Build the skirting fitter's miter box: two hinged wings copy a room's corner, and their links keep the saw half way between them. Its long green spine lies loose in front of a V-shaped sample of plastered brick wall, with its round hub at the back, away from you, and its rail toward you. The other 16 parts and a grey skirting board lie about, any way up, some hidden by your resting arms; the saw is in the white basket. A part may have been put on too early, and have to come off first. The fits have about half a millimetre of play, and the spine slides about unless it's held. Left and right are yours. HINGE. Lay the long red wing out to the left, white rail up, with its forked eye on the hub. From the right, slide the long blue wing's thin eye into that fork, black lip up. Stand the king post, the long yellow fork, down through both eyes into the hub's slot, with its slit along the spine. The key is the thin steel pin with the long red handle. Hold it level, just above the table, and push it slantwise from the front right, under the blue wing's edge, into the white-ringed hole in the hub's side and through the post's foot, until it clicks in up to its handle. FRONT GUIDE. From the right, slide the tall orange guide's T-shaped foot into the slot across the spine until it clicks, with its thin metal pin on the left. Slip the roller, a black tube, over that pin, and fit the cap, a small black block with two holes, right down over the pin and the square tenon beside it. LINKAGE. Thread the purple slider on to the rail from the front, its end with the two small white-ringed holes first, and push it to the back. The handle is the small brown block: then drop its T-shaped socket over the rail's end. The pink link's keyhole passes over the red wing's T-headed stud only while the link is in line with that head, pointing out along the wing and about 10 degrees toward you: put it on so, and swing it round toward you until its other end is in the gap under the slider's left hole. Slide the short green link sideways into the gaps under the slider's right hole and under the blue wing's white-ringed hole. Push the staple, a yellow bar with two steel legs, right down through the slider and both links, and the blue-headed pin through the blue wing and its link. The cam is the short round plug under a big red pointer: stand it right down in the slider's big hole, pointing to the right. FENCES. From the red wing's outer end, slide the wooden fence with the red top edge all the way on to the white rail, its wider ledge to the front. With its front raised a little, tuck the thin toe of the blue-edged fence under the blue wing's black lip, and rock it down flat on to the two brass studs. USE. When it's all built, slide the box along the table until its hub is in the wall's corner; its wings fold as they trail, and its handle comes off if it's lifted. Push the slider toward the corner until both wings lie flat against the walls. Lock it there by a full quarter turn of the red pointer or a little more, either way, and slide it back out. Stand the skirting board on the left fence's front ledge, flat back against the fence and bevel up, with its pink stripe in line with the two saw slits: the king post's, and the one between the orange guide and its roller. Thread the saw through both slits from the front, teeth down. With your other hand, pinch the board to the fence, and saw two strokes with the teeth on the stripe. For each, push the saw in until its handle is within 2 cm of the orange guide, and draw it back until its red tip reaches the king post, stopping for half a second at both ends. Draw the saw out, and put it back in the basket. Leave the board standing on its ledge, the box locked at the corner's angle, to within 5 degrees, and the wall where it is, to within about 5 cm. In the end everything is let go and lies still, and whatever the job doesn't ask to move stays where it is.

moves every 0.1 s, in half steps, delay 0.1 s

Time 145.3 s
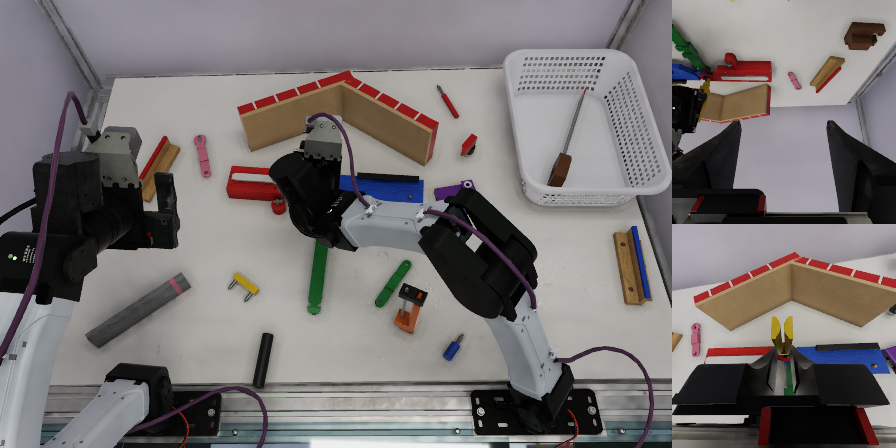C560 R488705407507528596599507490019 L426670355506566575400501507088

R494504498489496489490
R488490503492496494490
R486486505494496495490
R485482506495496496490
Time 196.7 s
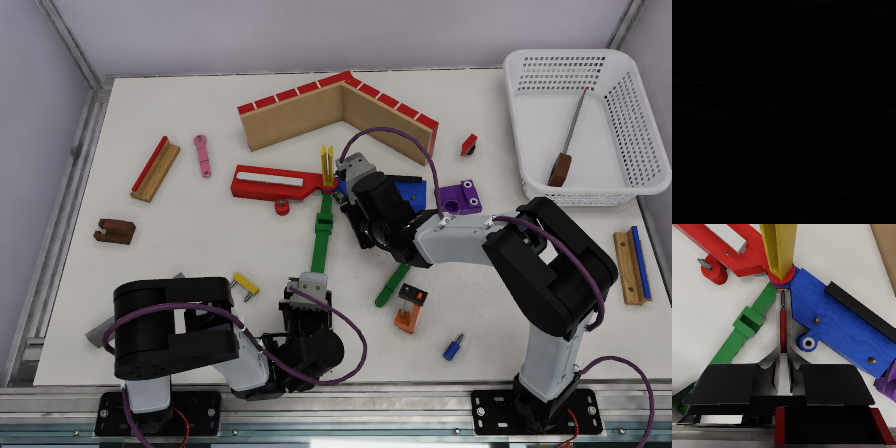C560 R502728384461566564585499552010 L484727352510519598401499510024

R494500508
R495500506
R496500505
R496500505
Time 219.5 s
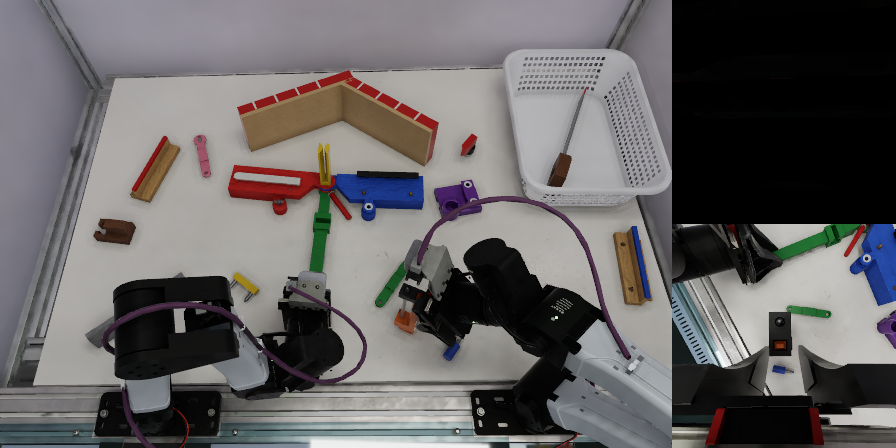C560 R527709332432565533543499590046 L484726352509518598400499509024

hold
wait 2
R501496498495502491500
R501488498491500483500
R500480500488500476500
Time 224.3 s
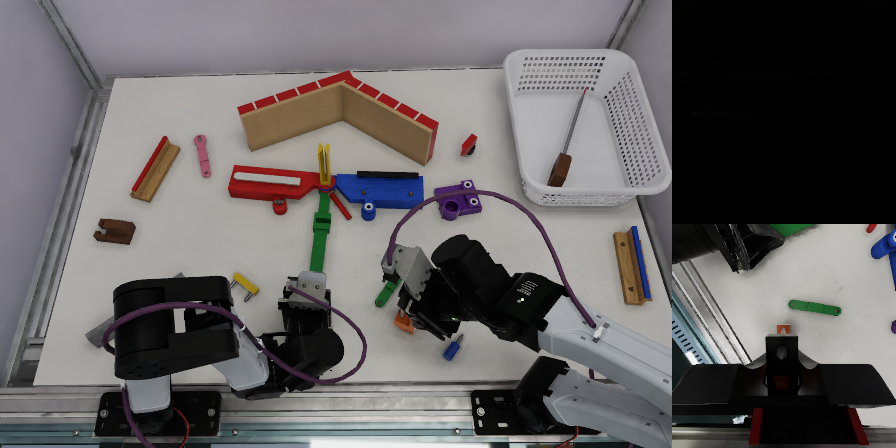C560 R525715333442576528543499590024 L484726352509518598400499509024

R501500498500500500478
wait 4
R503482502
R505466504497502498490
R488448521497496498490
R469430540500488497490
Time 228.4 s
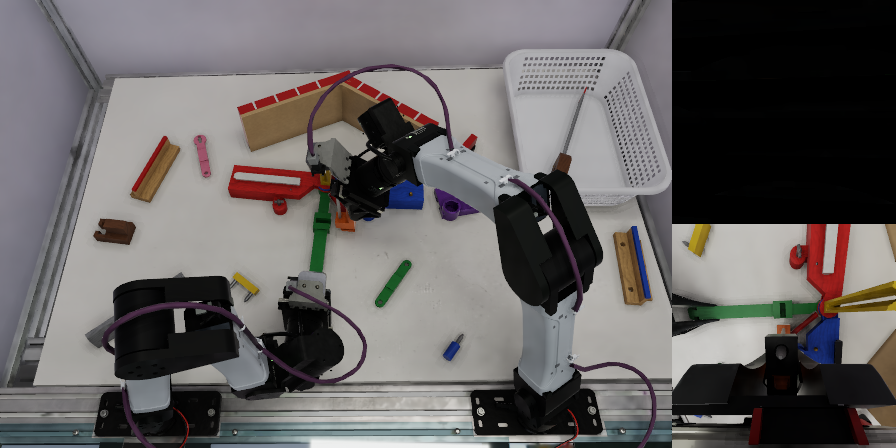C560 R499715383439579508511499599024 L484726352509518598400499509024

R478486506500496510490
R478486506500496510490
R481486505500496510490
R485488506501496508490
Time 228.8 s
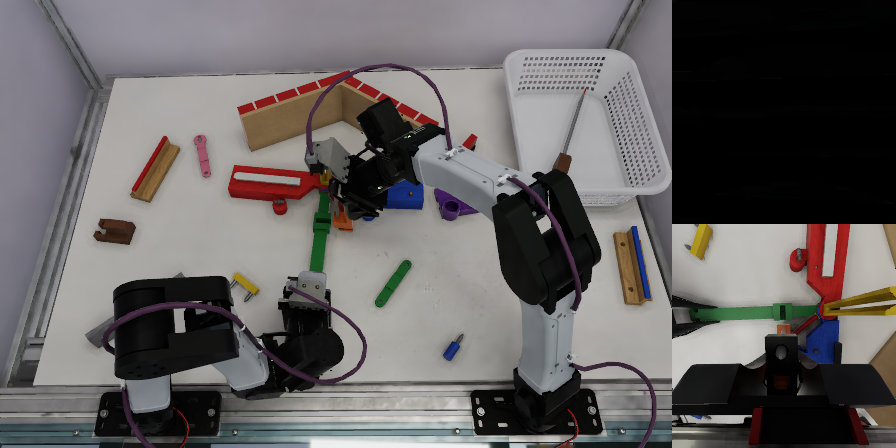C560 R498715383438578507511499599024 L484726352509518598400499509024

R490490503
R496494502
hold
hold
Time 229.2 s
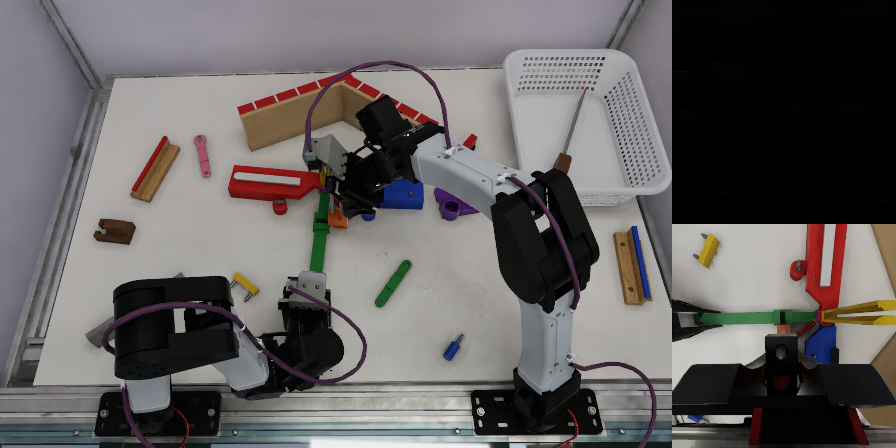C560 R496714384435576507509499600024 L484726352509518598400499509024

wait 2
R504500501
R506500499498498499490
R506500499
R506500499
R504502498
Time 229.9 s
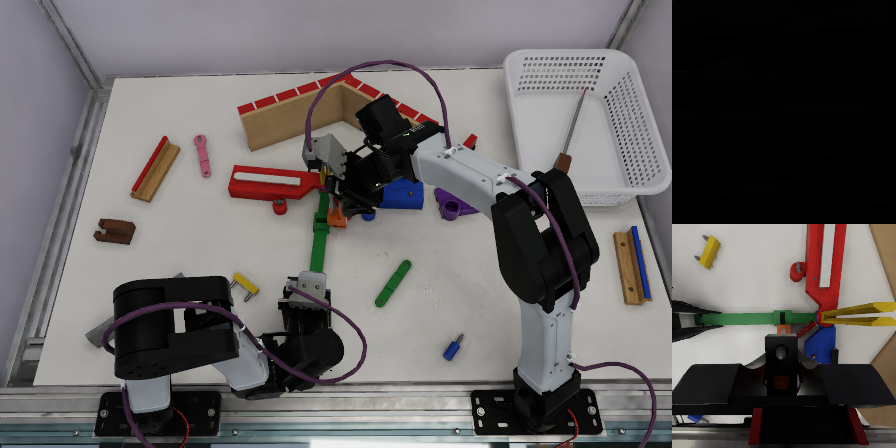C560 R495713384434575507509499600024 L484726352509518598400499509024

R502504494
R499506494
R498506496
R497504498
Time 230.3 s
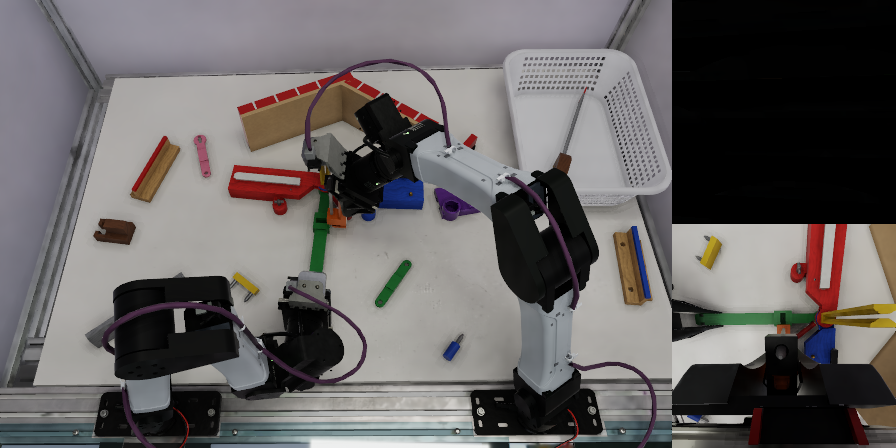C560 R495713384435575506508499600024 L484726352509518598400499509024

R497504498
R498504499
R500504497
R498504496
R500502497
R498502496
R500502497
R500502497
R500502497
hold
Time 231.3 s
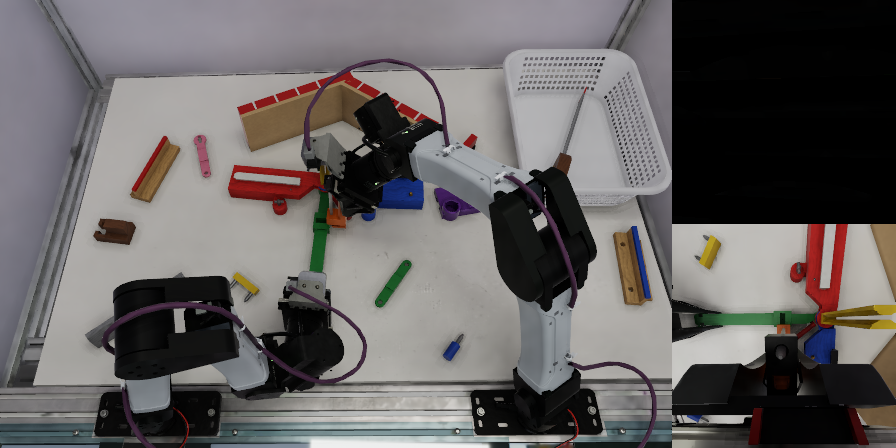C560 R495713384435576506508500600024 L484726352509518598400499509024

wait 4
R506502499
R512502497
R514502495
R514502495
R514502495
R511502496
R508502496
R505504496
R502502497
R498500499
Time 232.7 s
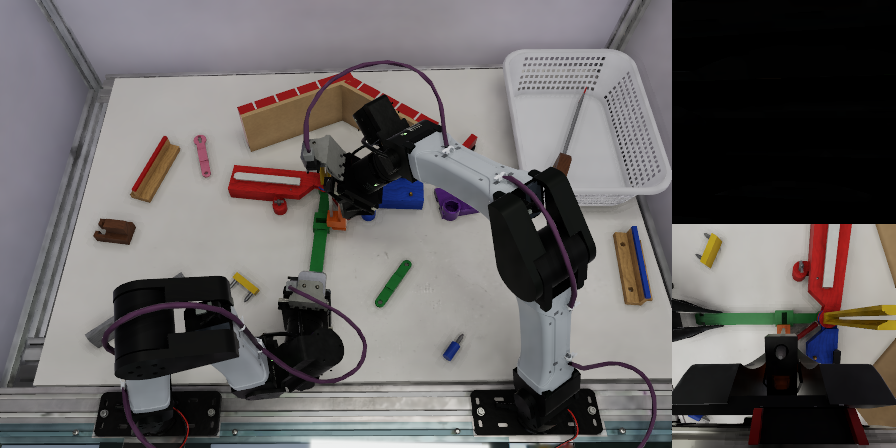C560 R495714383435576505508501600024 L484726352509518598400499509024

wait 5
R504498501
R512496501
R512496501
R512496501
R508496499
R506496499
R503496500
R503496500
R500496500
R499496502
R499496502
R500496503
R500496503
R500496503
R500496503
R500496503
R500496503
R500496503
R500496503
R500496503
R500496503
R500496503
R500496503
R499496502
R496498505
R495498506
R492498507
R491498505
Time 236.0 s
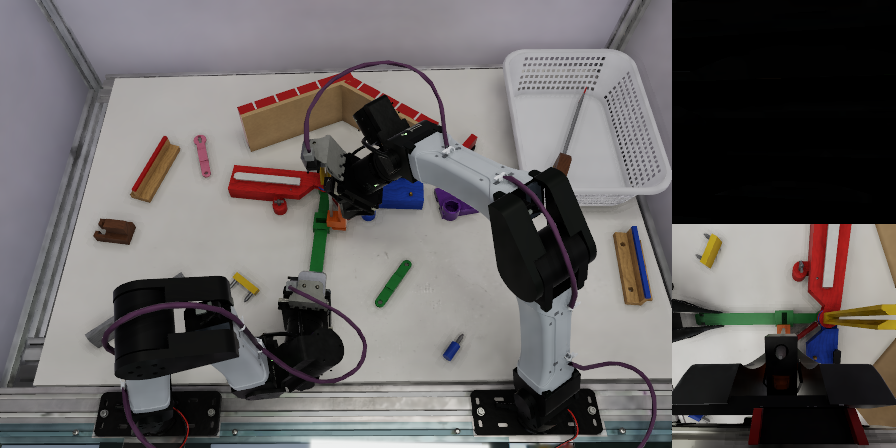C560 R495714383435576505508501600024 L484726352509518598400499509024

R492502504
R490504503
R489506501
R489508501
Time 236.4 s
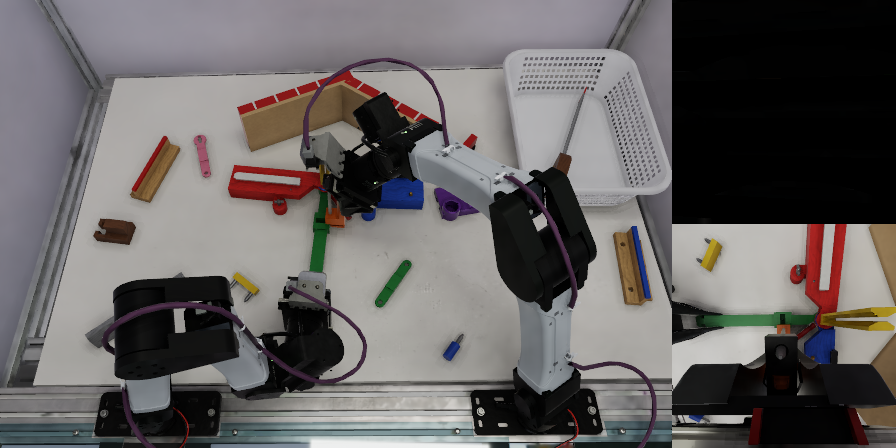C560 R495713384434575506509500600024 L484726352509518598400499509024

R489510501
R489510501
R489510501
R489510501
R487510500
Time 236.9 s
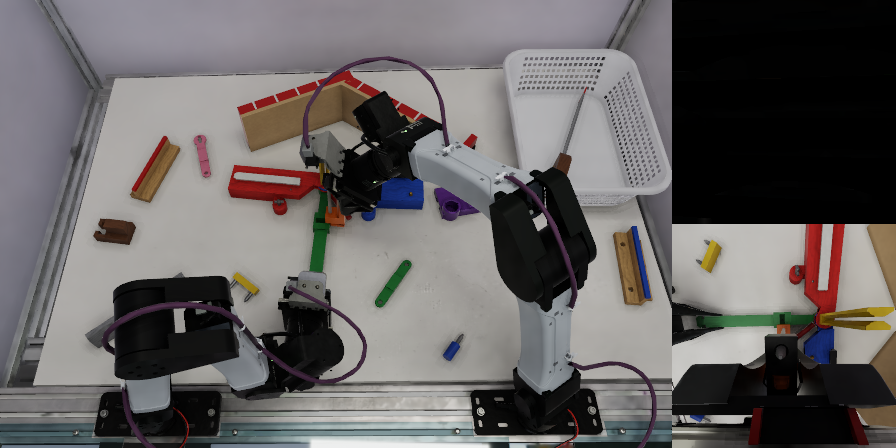C560 R495712384435575506510500600024 L484726352509518598400499509024

R488510499
R490510500
R491506498
R494500501
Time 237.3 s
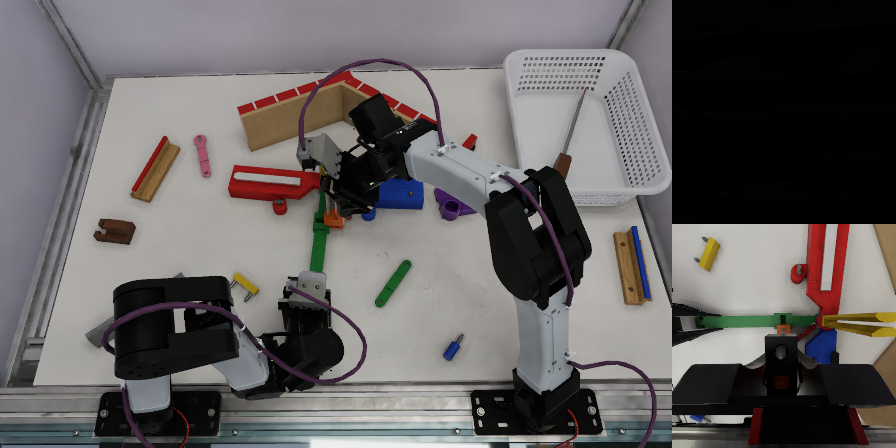C560 R494714384436577505509500600024 L484726352509518598400499509024

R500498503
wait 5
R488494503501500506490
R474490500501498508490
R474490500501498508490
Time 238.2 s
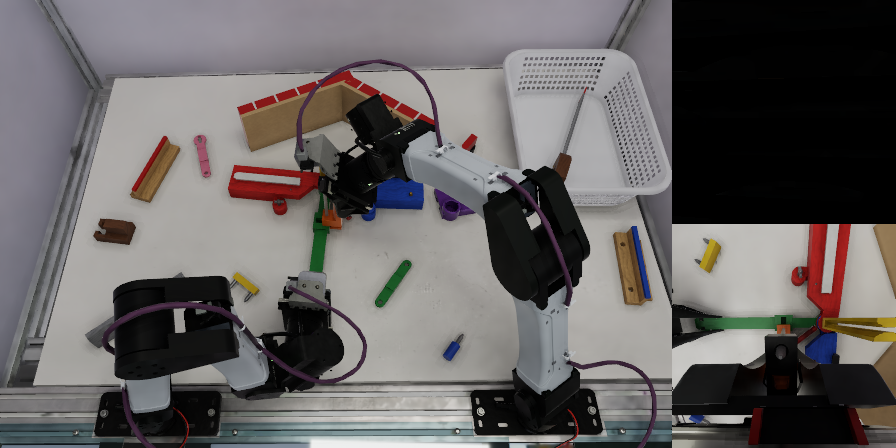C560 R493714384435576505509500600024 L484726352509518598400499509024

R470488502504496508490
R466486502504496508490
R464486500502496507490
R466486502504498505490
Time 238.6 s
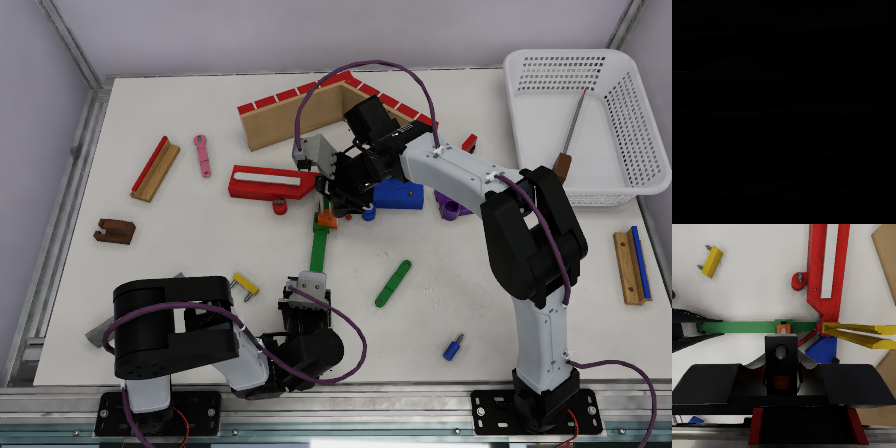C560 R491714384434575505508500600024 L484726352509518598400499509024

R469486501
R467486500504498505490
R469486501504498505490
R474486500
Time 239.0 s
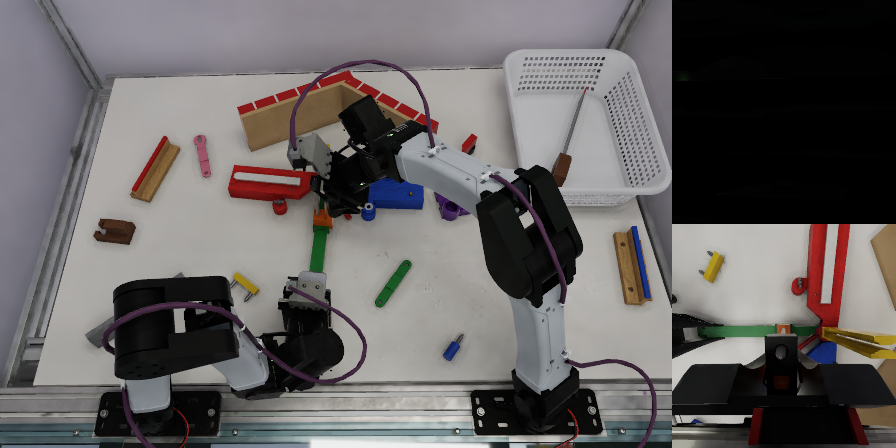C560 R489714384434575505508501600024 L484726352509518598400499509024

R479488501503498502490
R484492501503498500490
R486494502
R489496501502500497490
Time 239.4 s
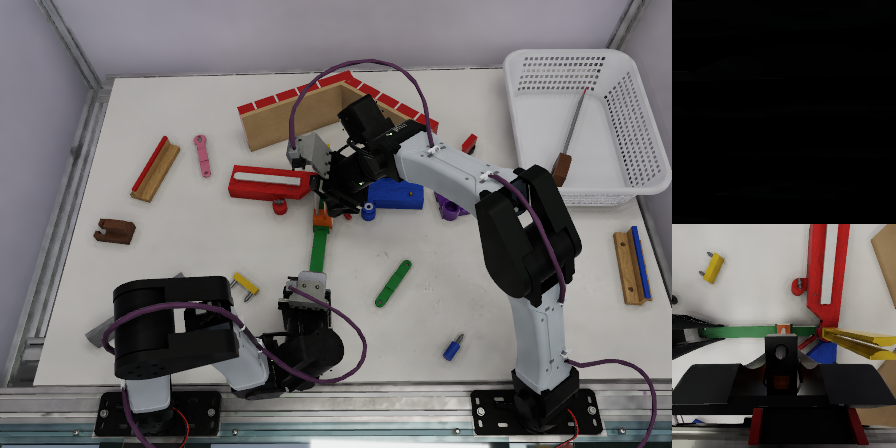C560 R489714384434575505509501600024 L484726352509518598400499509024

R489496501
R489496501
R490496500
R492496501
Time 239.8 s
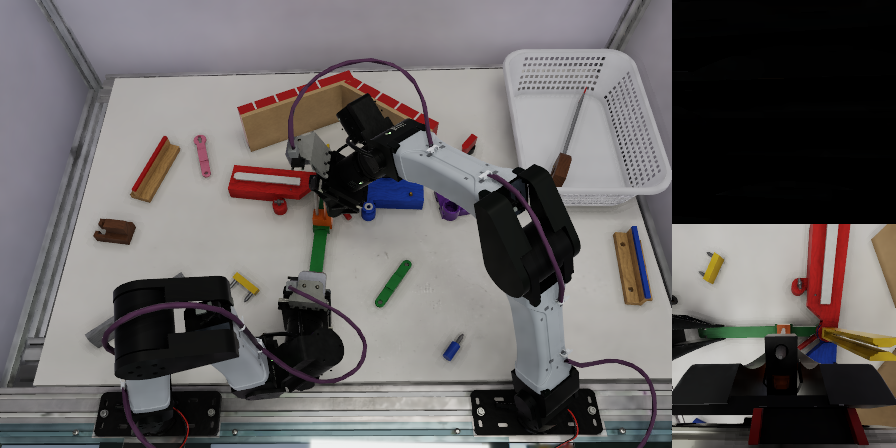C560 R489714384434575505509502600024 L484726352509518598400499509024

R492496501
R496496502
hold
hold
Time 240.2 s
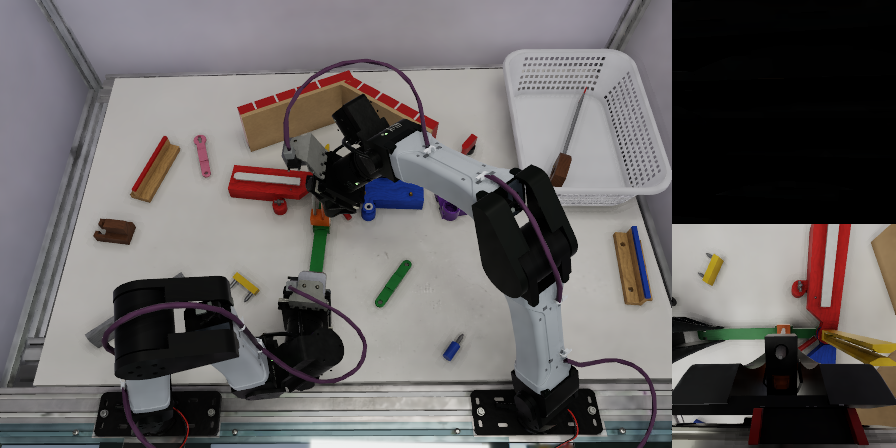C560 R488714384435576505509501600024 L484726352509518598400499509024

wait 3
R500496500500500503490
R497492500502500504490
R493490499502498507490
R488488499502496507490
R486486499503496510490
R487486497504496511490
R488486499503496512490
R488486499503498512490
R487486497503500512490
R487486497503500510490
R484486498502500504490
R484486498502496504490
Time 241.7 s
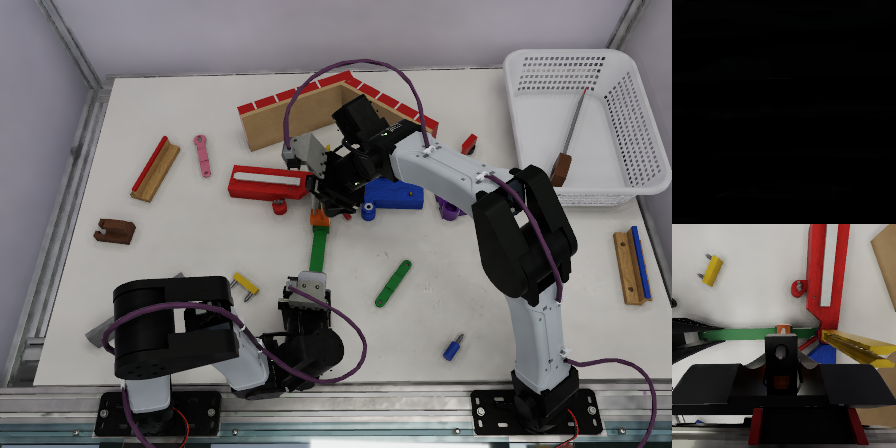C560 R487714384435576506509501600024 L483726352509518598400498509024

R486486499502494504490
R486486499504492505490
R486484499504490505490
R488486499504490508490
R490486497503490512490
R488486499503494510490
R487486497502496507490
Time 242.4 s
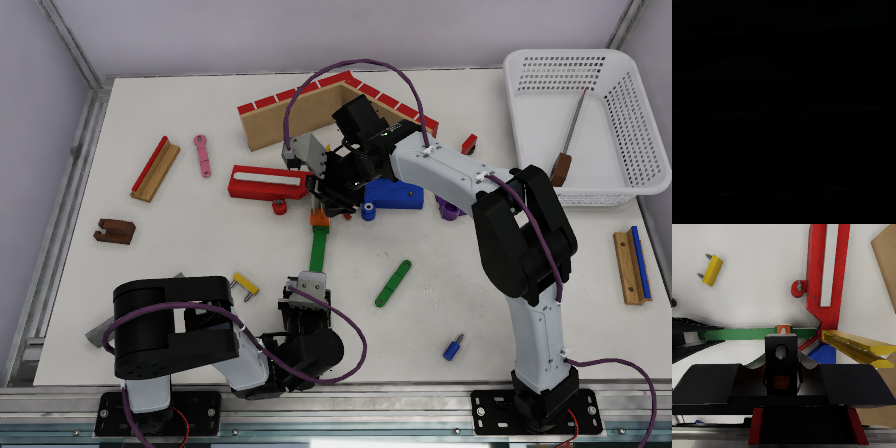C560 R487714384435576505509501600024 L483726352508518598400498509024

R487486497502496507490
R487486497502496507490
R491490498502498504490
R497494500
R500496500502498501490
R503498500
R504498501500500500490
R504498501
hold
hold
hold
R504498501
R503498500
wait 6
R503500500500500500524
R501500498500500500524
R501500498500500500522
R511508493498502493500
R516514492495502491500
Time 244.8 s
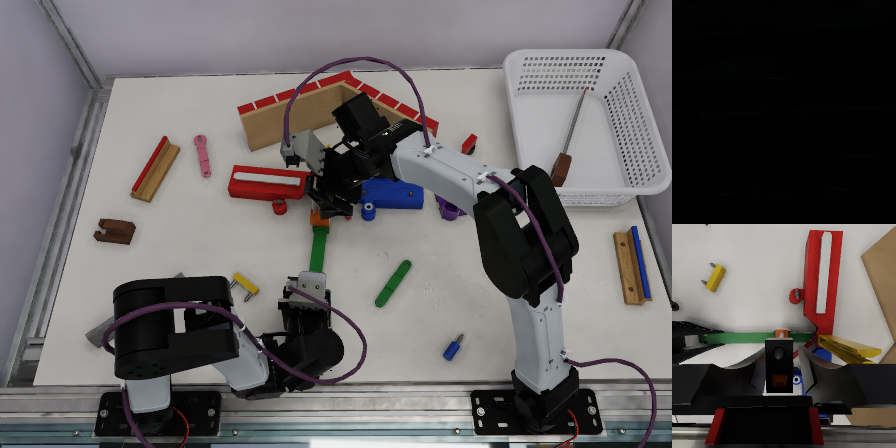C560 R485712385432573506508499600047 L483726352509518598400498509024

R516518492495502491500
R516518492495504491500
R513514493496502492500
R509508495496502495500
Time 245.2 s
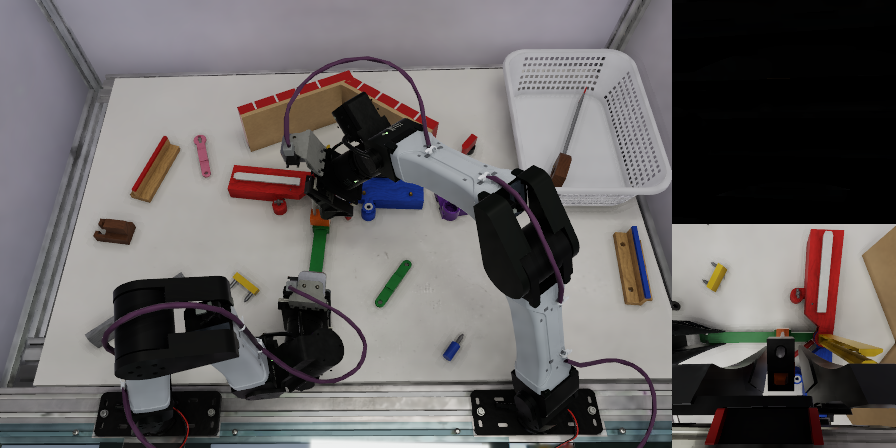C560 R486712385432573506508499600047 L483726352509518598400498509024

R504496498499502502500
R498484499499502507500
R490464500501502516500
R480446503503500525500
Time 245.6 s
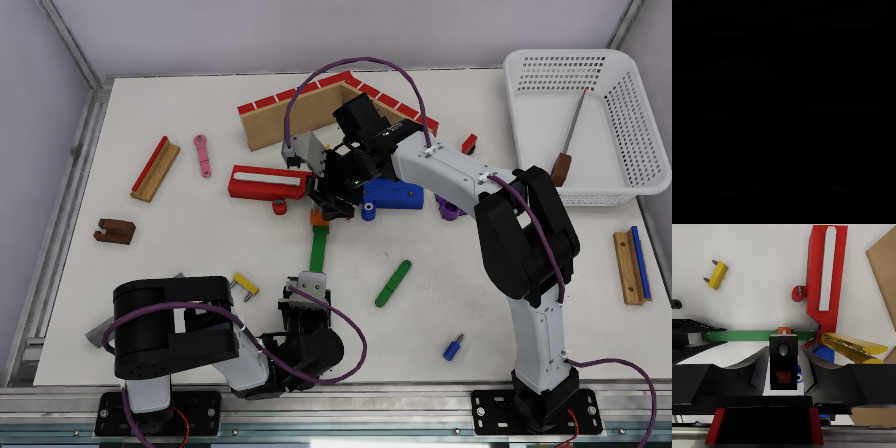C560 R486712384432574505508500600047 L483726352509518598400498509024

R472430504504500534500
R467424507503500538500
R467428507502500537500
R467432507502498537500
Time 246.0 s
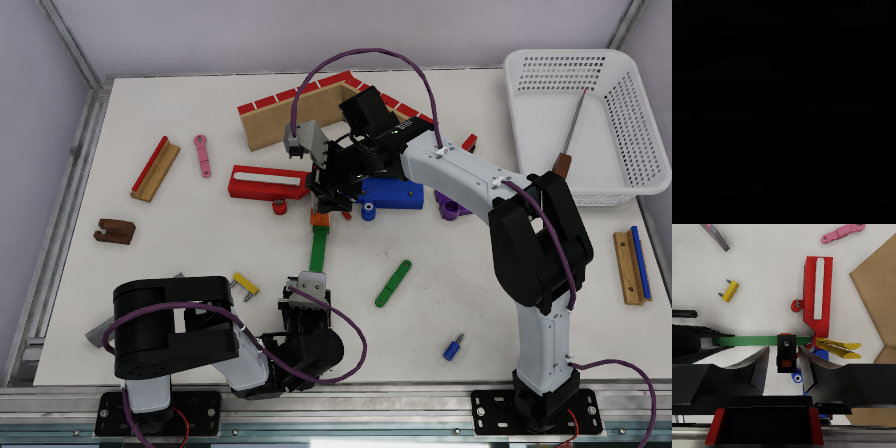C560 R484703384424565507508499600047 L483726352509518598400499509024

R474448505500498530500
R479458504500498526500
R484468505500500520500
R486474505499500517500
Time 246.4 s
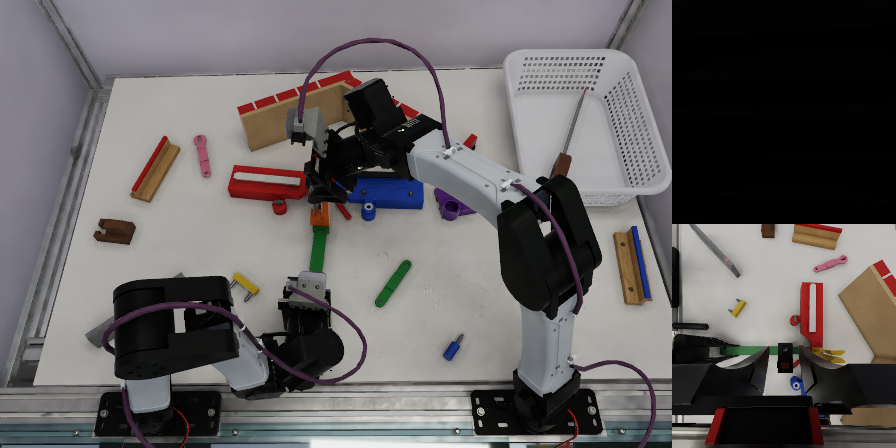C560 R480696384417555507508499600047 L484726352509518598400499509024

R491480505499500512500
R494486505500500510500
R496488505499500507500
R495488506499500507500
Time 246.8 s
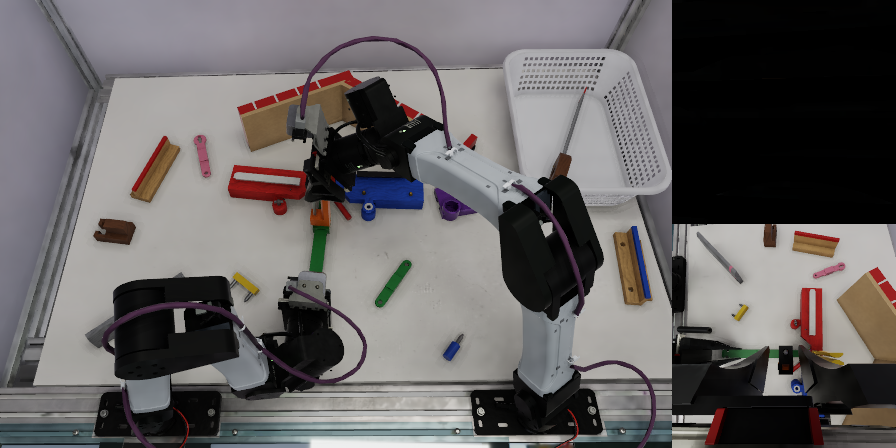C560 R480695384415553506507500600047 L484726352509518598400499509024

R496490505499500507500
R496490505
R498494503
hold
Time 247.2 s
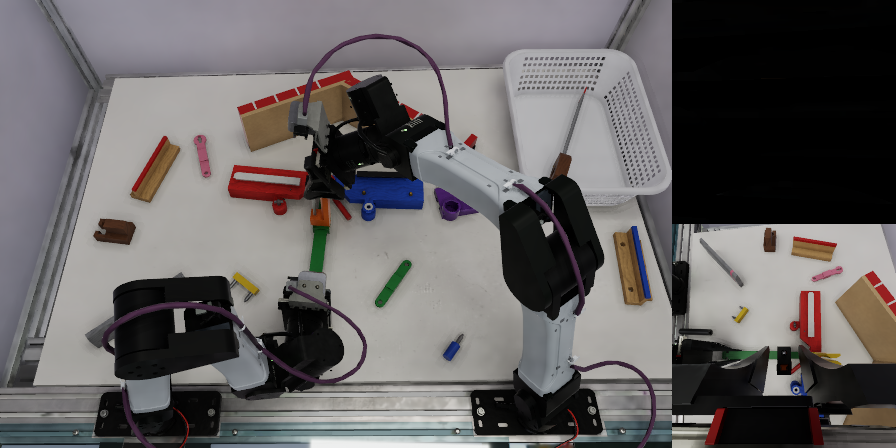C560 R479694385414551507508500600047 L484726352509518598400499509024

hold
hold
hold
hold
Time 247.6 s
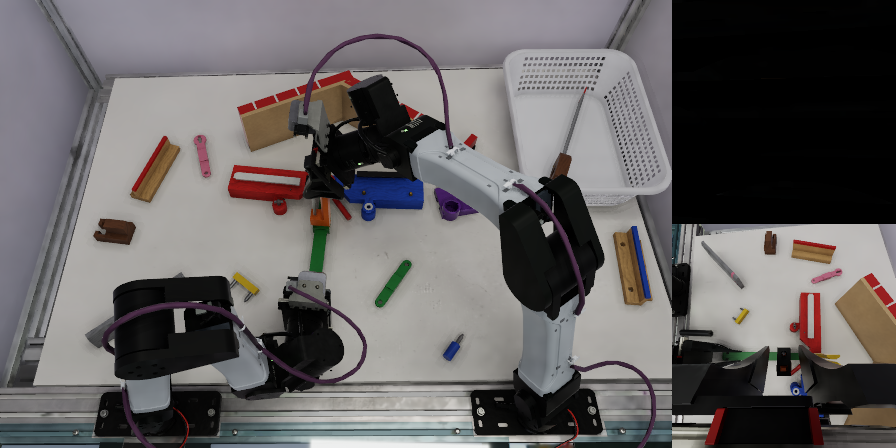C560 R479693385413550506508500600047 L484726352509518598400499509024

hold
R500502500501500498460
R500502500501500498460
R500502500501500498467
R500502500501500498482
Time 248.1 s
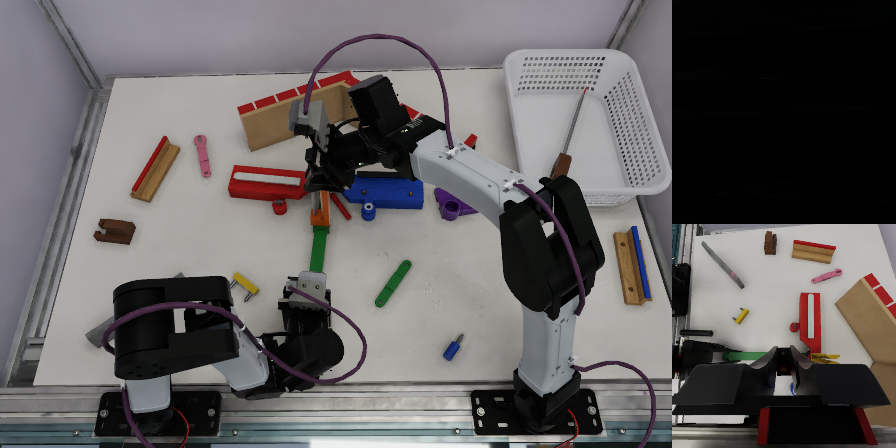C560 R479693385413550506508500600019 L484726352509518598400499509024

R500502500501500498482
R500502500501500498482
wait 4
R503500500
R503498500498502499490
R504496498
R504492498
R504488498
R504484498
R503480500
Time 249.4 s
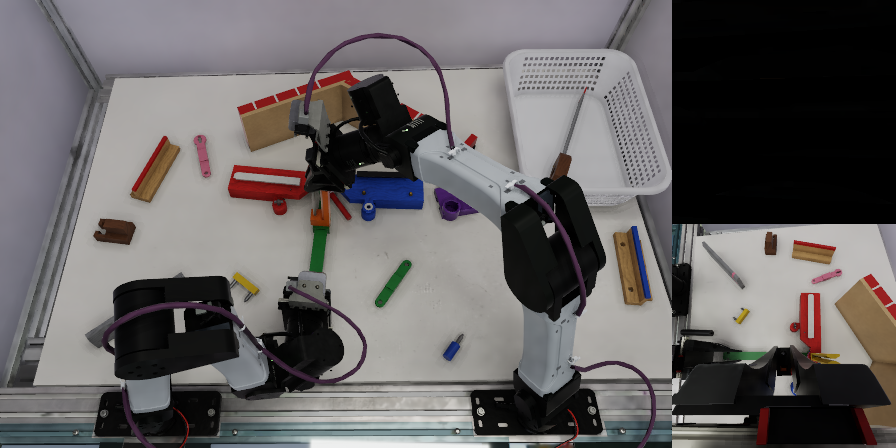C560 R479693384413550506507500600020 L484726352509518598400499509024

R502476501
R500470500
R500464500
R498458503
